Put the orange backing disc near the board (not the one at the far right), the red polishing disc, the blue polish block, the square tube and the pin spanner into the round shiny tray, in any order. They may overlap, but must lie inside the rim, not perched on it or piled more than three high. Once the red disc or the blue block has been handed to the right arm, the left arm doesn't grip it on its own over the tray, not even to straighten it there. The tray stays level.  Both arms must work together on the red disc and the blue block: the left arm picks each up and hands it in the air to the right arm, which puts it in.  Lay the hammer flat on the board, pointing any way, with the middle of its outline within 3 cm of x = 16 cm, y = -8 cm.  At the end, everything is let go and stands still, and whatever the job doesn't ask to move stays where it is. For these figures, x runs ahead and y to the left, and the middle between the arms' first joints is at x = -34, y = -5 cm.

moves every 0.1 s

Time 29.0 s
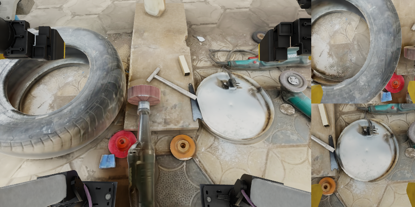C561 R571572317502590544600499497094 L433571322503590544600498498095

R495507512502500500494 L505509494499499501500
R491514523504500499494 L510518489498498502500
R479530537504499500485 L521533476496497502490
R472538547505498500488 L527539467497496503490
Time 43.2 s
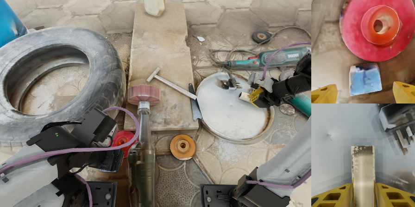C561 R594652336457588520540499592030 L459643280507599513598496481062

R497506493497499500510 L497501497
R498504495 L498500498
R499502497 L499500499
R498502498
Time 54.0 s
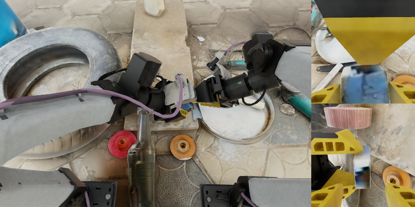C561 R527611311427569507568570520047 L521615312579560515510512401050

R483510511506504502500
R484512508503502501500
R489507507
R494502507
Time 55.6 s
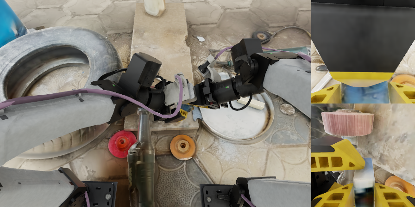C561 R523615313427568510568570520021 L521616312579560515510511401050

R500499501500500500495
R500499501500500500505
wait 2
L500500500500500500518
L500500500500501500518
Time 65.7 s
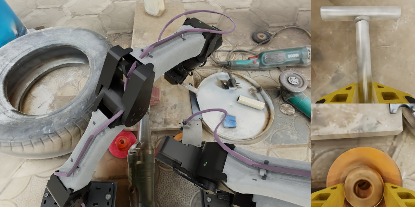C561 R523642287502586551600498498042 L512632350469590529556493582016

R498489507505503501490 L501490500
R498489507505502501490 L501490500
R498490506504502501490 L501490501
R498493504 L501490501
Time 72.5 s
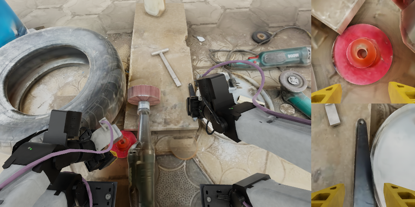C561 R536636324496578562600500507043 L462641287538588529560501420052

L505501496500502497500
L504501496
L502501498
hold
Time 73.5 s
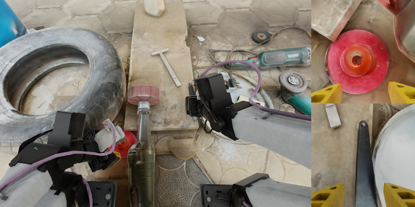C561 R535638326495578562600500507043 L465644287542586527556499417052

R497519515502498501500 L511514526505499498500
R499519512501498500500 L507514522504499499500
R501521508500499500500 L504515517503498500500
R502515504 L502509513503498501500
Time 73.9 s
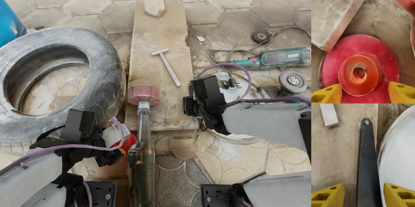C561 R534644329495578562600500508043 L467650291543586526556497417052

R502508501 L501505509503499501500
R503503499 L499502505
R503504498 L498500506
R504505496 L498501504
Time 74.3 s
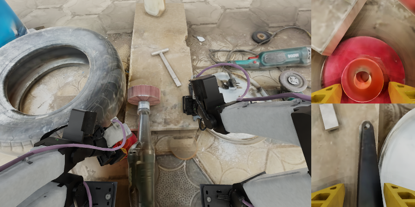C561 R534644331495577563600501508043 L468650292544586527555498417052

R504506496 L498501503
R504506495498499499495 L498501502500498501495
R502505496498499499495 L498501501500498501495
R501503497499499499492 L498501501500499501492
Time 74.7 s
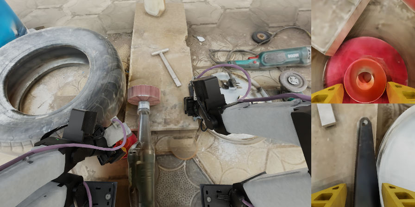C561 R535645330494578563600500509037 L468651293543586528557498418046

R500502498499499499492 L499501500500499501492
R501502498499500499492 L499500500500500501492
R501502498499500500492 L499500500500500501492
R501502498499500500492 L499500500500500500495
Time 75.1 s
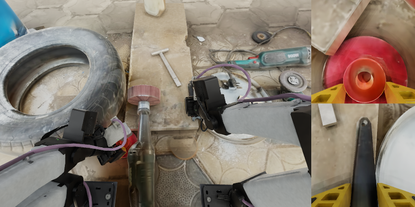C561 R535645330494578563600500509028 L468651293543586528557498418043

R501502498499500500492 L499500500500500500495
R501502498499500500495 L499500500500500500506
R501502498499500500495
R502496495497500499506 L498495492497500501500
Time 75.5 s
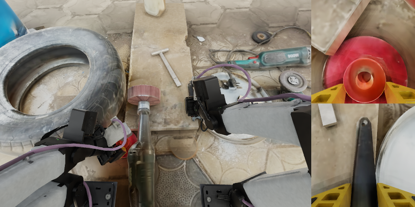C561 R535645330494578563600500509028 L468651292543586528557498418043

R503490491495500498500 L495491484493500502500
R503478491495500498500 L490479481493497501500
R502465495496500499500 L488467483495495500500
R499457505501500500500 L487461494500494499500
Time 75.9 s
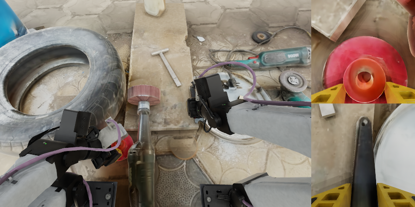C561 R536641326496582558600499509028 L464644290540587529561499421043

R496453512506500502500 L490462498502495498500
R496465510505500502500 L494477496500497498500
R497477507504500501500 L500487495
R497484507503500501500 L503492496
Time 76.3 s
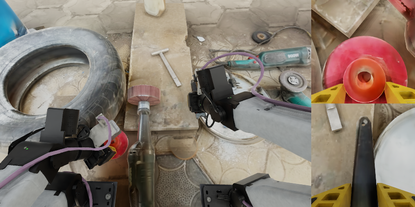C561 R536635327495581558600499509028 L461639289538587532565500424043

R497484508504501501500 L504492500
R496482510505501502500 L504491503502502497500
R496482512506501502500 L504490505502502497500
R496483511506500502500 L504490505502501497500
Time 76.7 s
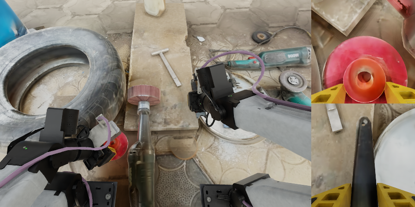C561 R535634328495581559600499509028 L461638288538587531564499423043

R497487508505500501500 L504492504502501498500
R498493505503500501500 L503497501
R499496503
R500498502
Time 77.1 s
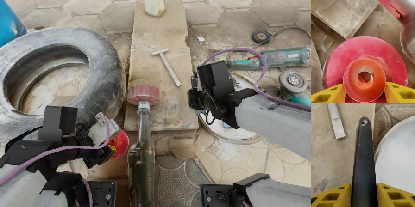C561 R535631329494579561600500509028 L462637289540586532564499423043

R500498502
R500498502
R500498502
R499499502
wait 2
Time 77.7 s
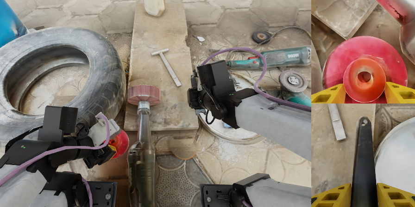C561 R535631329494579561600500509028 L462636289540586532563499423043

hold
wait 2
R512505503499507500500
R523509508499513500500
R541518514498522499500
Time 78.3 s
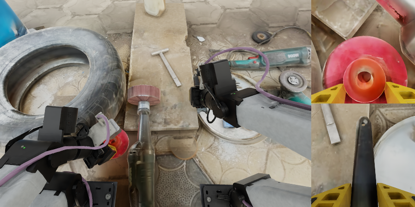C561 R539632331498578562600500503028 L462636289540586532564499423043

R554527519498528497500
R556532519499529495500
R552532518502528494500
R537527513503521495500
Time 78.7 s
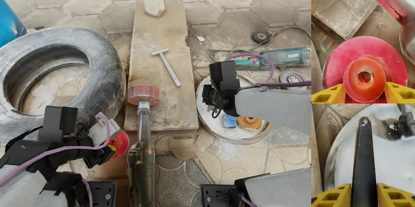C561 R555642336519580557597494476028 L462636289540586532564499423043

R526524510503515496500
R515521506503509498500
R509522502501505499500
R507525496499504500500
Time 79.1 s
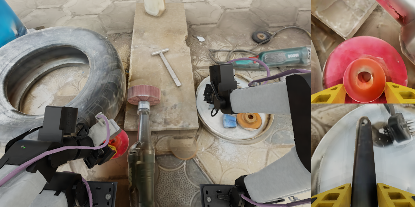C561 R559647340525577559595494469028 L462636289540586532564499423043

R506529490497503499500
R506525487496503499500 L500488495497498496500
R505519487496502499500 L501475491494497493500
R505512489497502500500 L511454498492497488500
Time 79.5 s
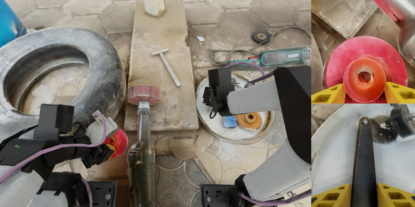C561 R559650340525577559595493468028 L462632289541585532566497425043

R505511490497502500500 L522442505492499485500
R505512488496502499514 L544444513489505483500
R504513487495502499514 L560450518486509483500
R503512488495502499509 L570456520484512483500
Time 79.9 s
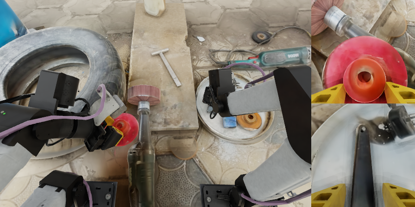C561 R559651340526577559594493467041 L475614294554582520558482420043

R502511489495501500500 L571456525485511483500
R501504488494500500500 L572457530487512481500
R500496487493500501500 L573458533488515480500
R496485486491499506500 L571470543488515479500
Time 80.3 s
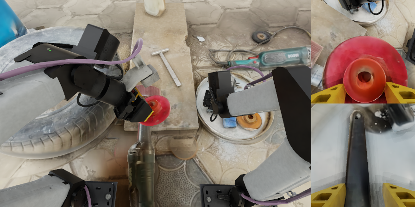C561 R560653336527580554594491467041 L497602306566575500542463417043

R491474487491498512500 L569481550487515478500
R482461491489498526500 L559501557488511479500
R474456490485497538500 L551514559489507479500
R470453488482497546500 L537525555491505482500
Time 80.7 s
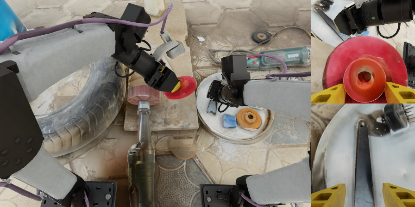C561 R559640337509587549593510465041 L516606325576563485528447420043

R465452483480496550500 L527529552492504483500
R461451479479494552500 L515524542494502487500
R459447477479493553500 L508519532495501489500
R459445480480494553500 L504507516497501492500
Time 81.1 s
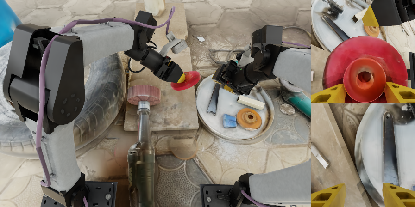C561 R554624337470587538581545461041 L521616338581555481523439424043

R459447481479494553500 L503499507499502493500
R457453483480494548500 L501496502499502494500
R457456487482494543500 L500497502499502495500
R459465489487494533500 L500498501499502495500
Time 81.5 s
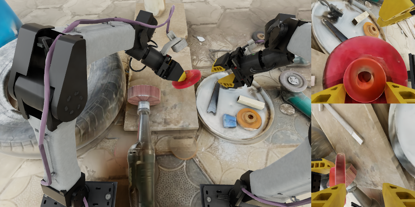C561 R546614337437574524559566454041 L522616339582553480521439424043

R464472492490495524500 L499499501499501496500
R473479492494497516500 L499501500498501497500
R479483494496497512500 L499502500
R486485495498498509500 L500502500
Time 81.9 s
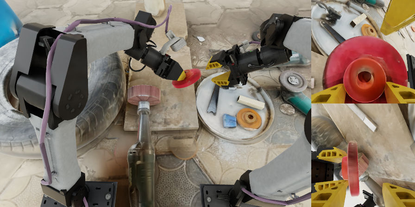C561 R541611336428567519552570451041 L521616340584551479519438424043

R489487496498498508500
R490487496499498507500
R490488496499498507500
R491490497499498505500
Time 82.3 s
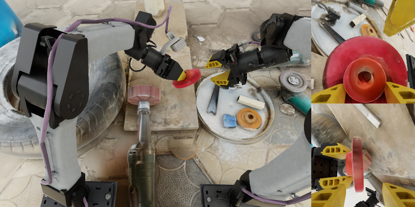C561 R540609336425564518549571450041 L522616340584550479518437424043

R493492498500498504500
R496496499
hold
hold
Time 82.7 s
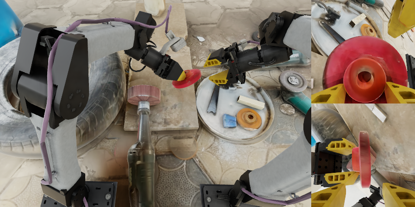C561 R538607335423562517548573450041 L521616340584550478518437424043

hold
hold
hold
R496505503502501503500
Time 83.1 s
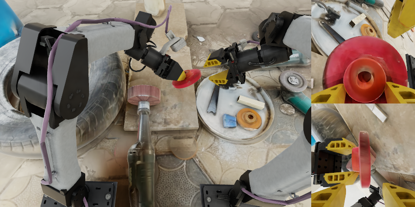C561 R538608335423562517548573451041 L521616340584550478518437424043

R490508505503502506500
R485513505502502506500
R483514505501502504500
R483512505
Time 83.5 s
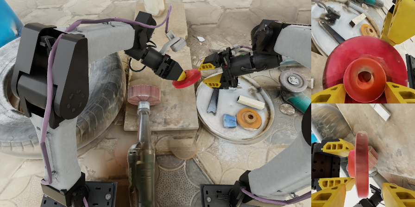C561 R534612335420558517545575451041 L521616340584550478518437424043

R484511504500502501500
R489506503
R495501504
R500500503501502500495
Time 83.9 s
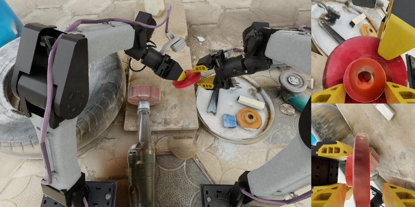C561 R530614336420558516544575451040 L521616340584550478518437424043

R501500501500502500495
R500500500500502500490
R500500500500502500490
R501500500500501500490
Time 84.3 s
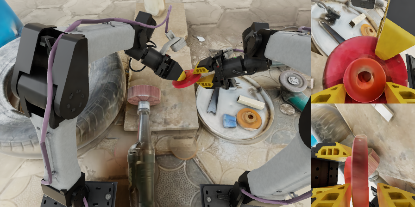C561 R530615336420558517544575450027 L521616340584550478518437424043

R500498500501501500490
R500497501501500500490
R501498500501500499490
R502500499500500499491
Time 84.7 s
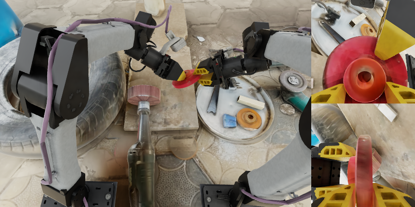C561 R530614337419556518543576451016 L521616340584550478518437424043

R502500499500500498492
R502501499500500498495
R502500499500500498495
R502500499500500499505
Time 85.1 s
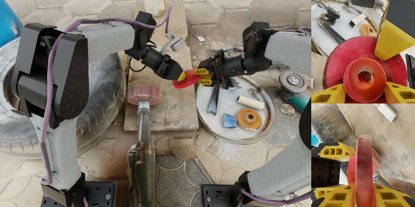C561 R530614337420557518543576451016 L522616340584550478518437424043

hold
hold
hold
L499500500500500500518
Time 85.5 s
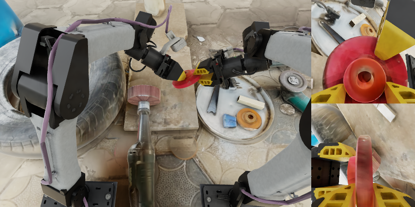C561 R530614336420557518544576451016 L522616339584550478518437424046

L499500500500500500518
L499500500500500500512
R498498502
R498497503
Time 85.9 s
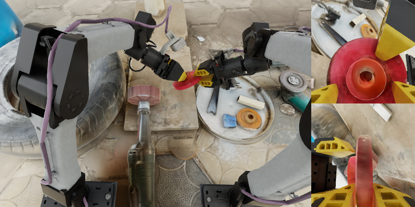C561 R531615336421559517545574450016 L521616340584550479518437424060

R499497503
R499497503 L488495500499500501500
R499498502 L475490500499500502500
R509493499502499501500 L459484503501494507505
R519489497503498501500 L449480502503488512505
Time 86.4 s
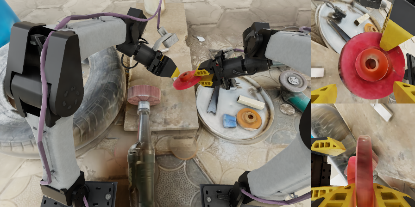C561 R532614336421559517545575452016 L513613343583553483524438425063

R537499501510502500500 L437473494505479521514
R549513505516505499500 L427471487506472528512
R558532504520507498500 L420472482506466532518
R561542504523508496500 L416476483505463534512
